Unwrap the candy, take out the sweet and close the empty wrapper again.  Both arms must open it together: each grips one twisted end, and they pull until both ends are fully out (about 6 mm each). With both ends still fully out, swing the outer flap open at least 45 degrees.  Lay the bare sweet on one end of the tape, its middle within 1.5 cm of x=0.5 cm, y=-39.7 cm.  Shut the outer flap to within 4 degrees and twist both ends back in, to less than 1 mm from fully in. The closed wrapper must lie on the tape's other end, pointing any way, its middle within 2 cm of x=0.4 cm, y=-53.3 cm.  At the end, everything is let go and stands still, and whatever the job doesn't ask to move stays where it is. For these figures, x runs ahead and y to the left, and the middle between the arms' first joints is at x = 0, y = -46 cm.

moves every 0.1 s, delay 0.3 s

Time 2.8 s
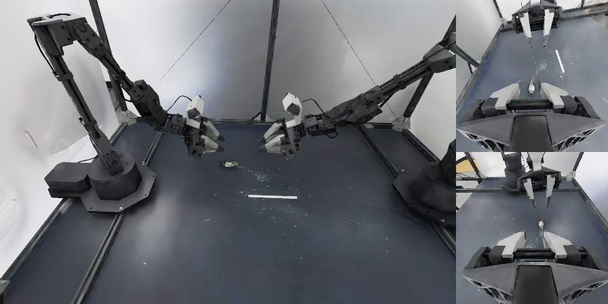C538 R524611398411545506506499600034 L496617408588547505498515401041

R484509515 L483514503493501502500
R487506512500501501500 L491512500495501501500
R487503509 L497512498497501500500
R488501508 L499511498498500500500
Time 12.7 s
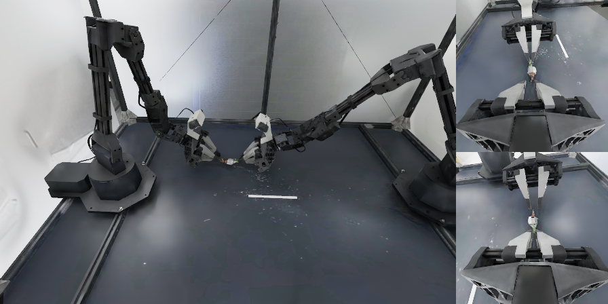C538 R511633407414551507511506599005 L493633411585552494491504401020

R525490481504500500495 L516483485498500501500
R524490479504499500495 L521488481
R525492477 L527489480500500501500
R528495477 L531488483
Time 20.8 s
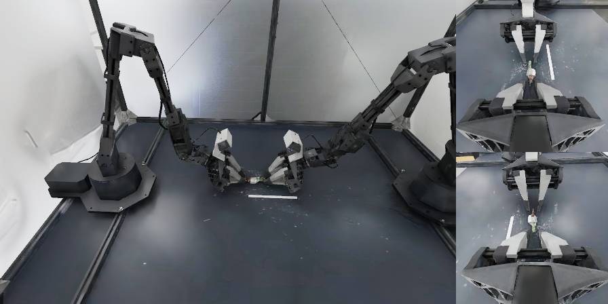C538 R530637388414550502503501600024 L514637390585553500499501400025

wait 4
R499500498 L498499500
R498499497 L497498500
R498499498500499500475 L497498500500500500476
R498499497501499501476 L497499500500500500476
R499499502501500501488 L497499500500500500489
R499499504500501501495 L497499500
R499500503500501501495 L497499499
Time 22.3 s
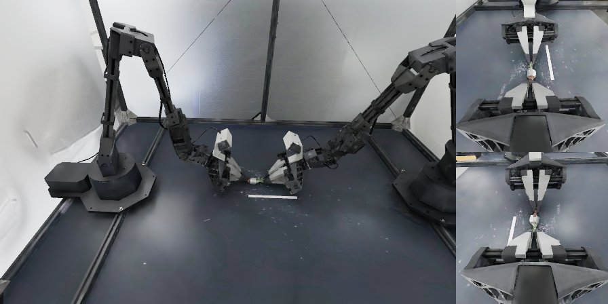C538 R530637387414550501501501600005 L514637389585553499498502400004

R501490502 L499490500
R502492502499501500495 L499493500500499500497
R503493502498501500495 L500494500501499500497
R503495501497500499495 L500496501
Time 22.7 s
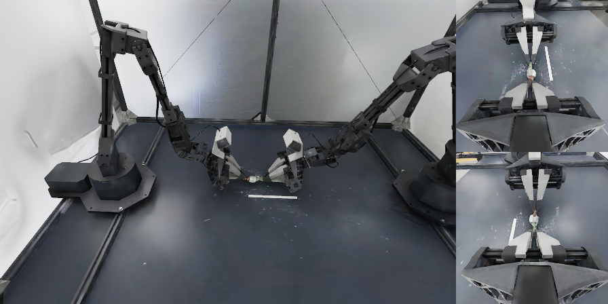C538 R529635387413550501501501600005 L513635389585553499498502400004

R504497501 L499497500502500500497
R504498501 L498499500
R503498502498500500495
R503499501 L498500500501499501497
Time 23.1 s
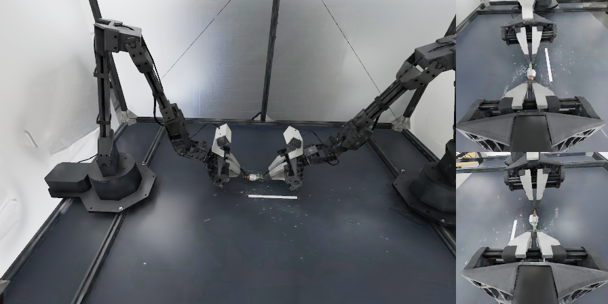C538 R529633387413550500502503600005 L513633389585553500498503400004

R503500501
R503500500
R503500501
R503500502
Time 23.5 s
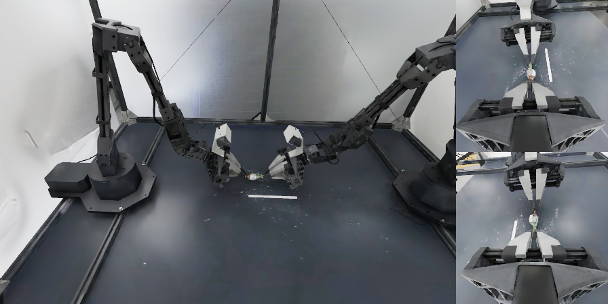C538 R529632387413549499501505600005 L514632389585553501498505400004

R503500500
R502500501 L498502500
L499502500
L499502500
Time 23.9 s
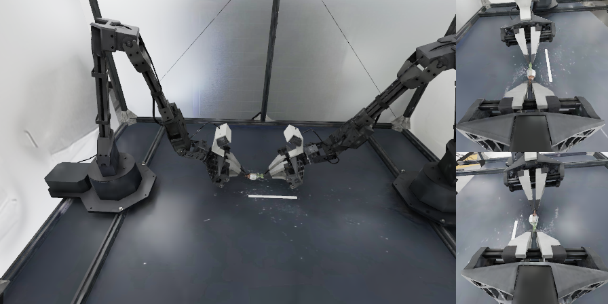C538 R529632387413549498501505600005 L514632389585553502499505400004

L499502500
hold
L499502501
L499502500
L499502500
L499502500
L499502501500500500518
L499502501500500500518
L500501500500500500513
R497497500
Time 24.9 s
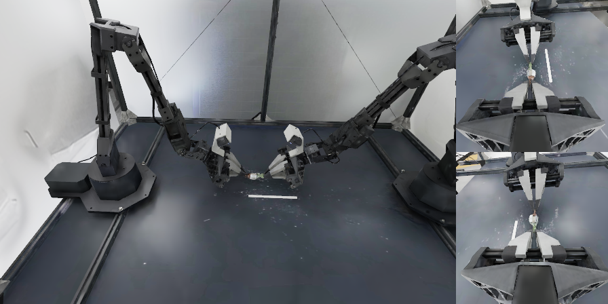C538 R530632387413550498501505600005 L513632389585553502499506400006

R497498499
R497497499
R497498500
R500496500 L497492499
R501494498501500500495 L491485497
R512491493503500499495 L504480490498500500500
R524491486504500498495 L519479484496500501500
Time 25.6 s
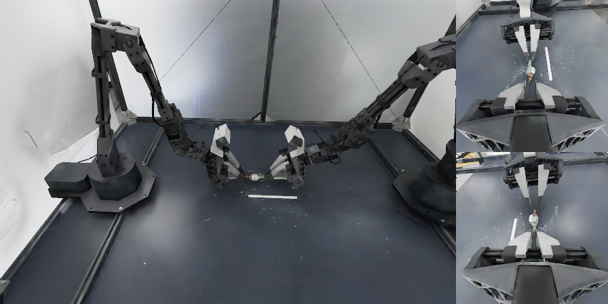C538 R531633387414551498502506600005 L512632389584553502499505400020

R522493483504499498495 L523483483496501500500
R525496481 L530483482498501499500
R529498481 L536483483498500499500
R527498482 L533485483
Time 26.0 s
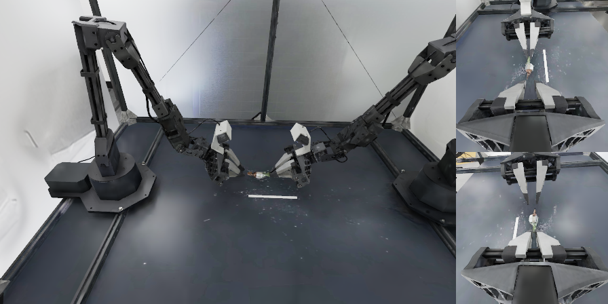C538 R535630386414551501503503600005 L513628387583555501499503400020

R529502481 L535489482499501500490
R532505480501500499496 L538493482500501501490
R528505482 L533495484500501500494
R526508482 L531496483500501500495
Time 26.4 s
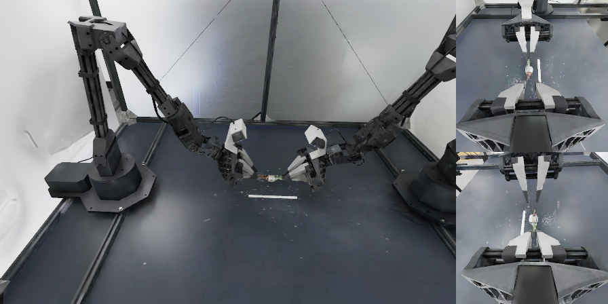C538 R544628380414551502503502600005 L523625381583556500499501400019

R524509485 L529498485500501501495
R523510486 L528498486
R518508488500500499496 L523496489499501500500
R514511491498499499496 L519498491499501506496
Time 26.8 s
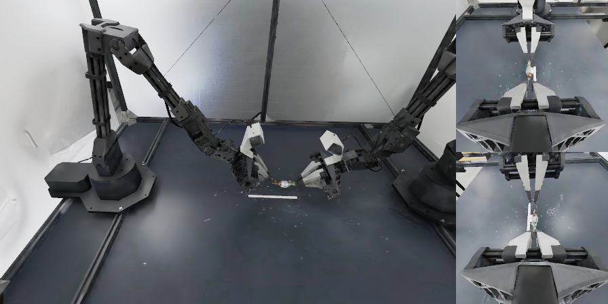C538 R553629375414551503504501600005 L533625376581558499498502400005

R510513493497499499496 L517499493500500511500
R508513496497499498496 L513498494500500509500
R508516497497499496496 L511498494499500510500
R507517498496500496496 L511497495499501511500
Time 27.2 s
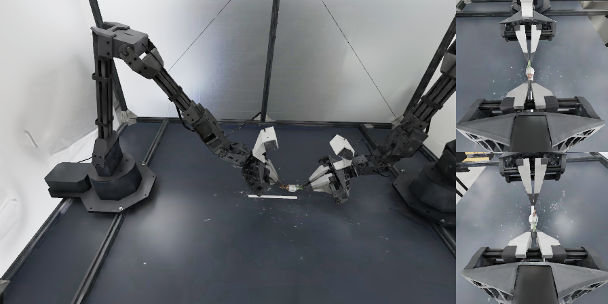C538 R557630372413550502504502600005 L539627374577563499497502400000

R506516499496500497496 L510498496500501511500
R507517499496500497496 L511497497500500511500
R506517499496500497496 L511497498501500512500
R505516499496499497496 L511496498501500511500
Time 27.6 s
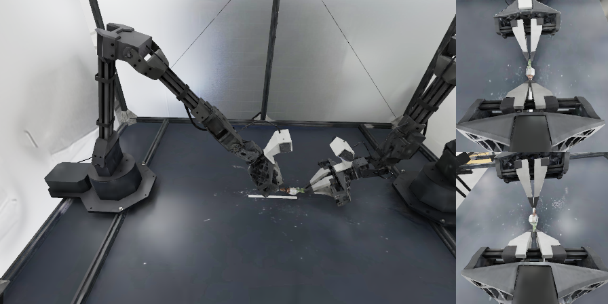C538 R557632371413549500503506600005 L541630373567574499497501400000

R505513499498499497496 L509495497501501507500
R504511500499499497496 L507492497
R504509498 L507491496
R503508499 L507490497
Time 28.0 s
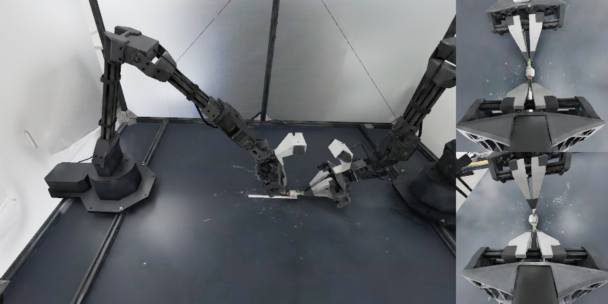C538 R558635371413550498503511599005 L542632373554584499497501400000

R503508499 L507489497
R504509499 L506491497
R502506500 L505492497
R502504500 L504493497
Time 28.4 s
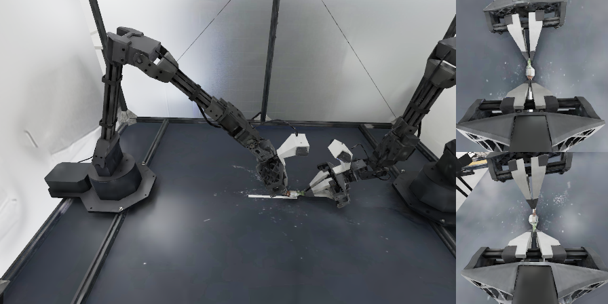C538 R558635371413550497503511599005 L542632373552585499496501400000

R501502500 L502495499
L502495500
L501496500
L501497500
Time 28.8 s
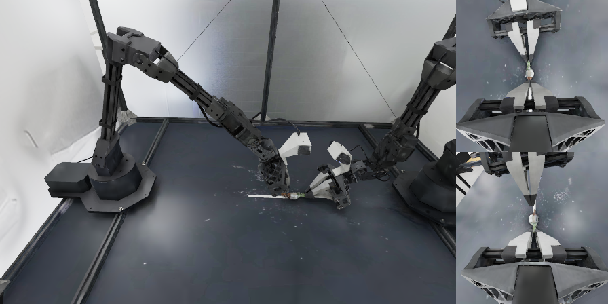C538 R559637371414551497503511599005 L543631372553585499496502400000

L500498500
L500497500
hold
hold
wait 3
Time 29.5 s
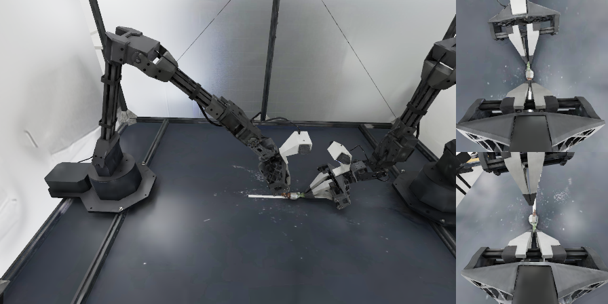C538 R559637371414551497503511599005 L544630372554584499496502400000

L509503501
L516506501
L519509502
L515514503500500501500
L509512503
L505514503
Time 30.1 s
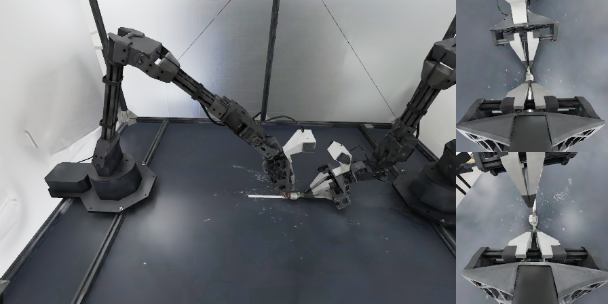C538 R559637371414551497503511599005 L547629372555583499496501400000

L504515503
L503514503
L501513503
L501513503
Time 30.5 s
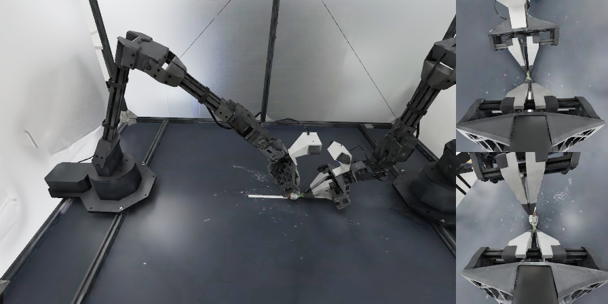C538 R559637371414551497503511599005 L551631371555583498496501400000

L501514503
L500513504
L499511503
L499510503
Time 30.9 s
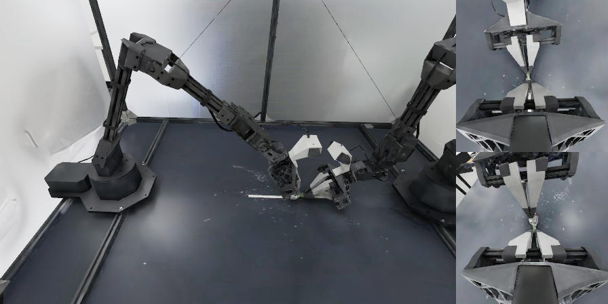C538 R559637371414551497503511599005 L551633371555583498496501400000

L499509503500499501520
L499509503500499501520
L499510503500500502514
L498508503
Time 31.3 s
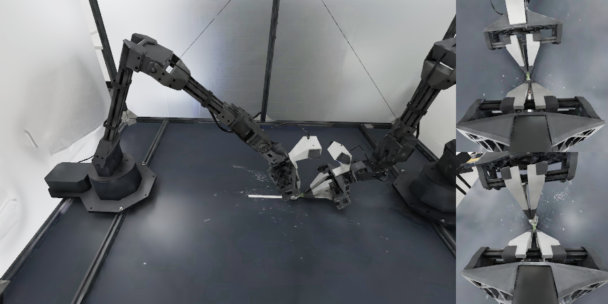C538 R559637371414551497503511599005 L551633371556583498496501400003

L499504503
L499503501
L499504501
R501500500 L499504501
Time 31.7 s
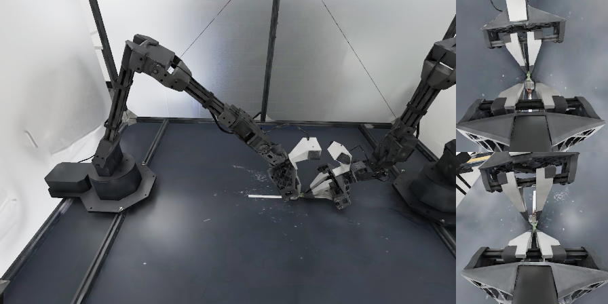C538 R559637371414551497503511599005 L551635372555583498496501400020

L499505501
R500499500 L499503501500500500505
R500498500 L498505501500500501505
R500498500 L498505500
L498502500
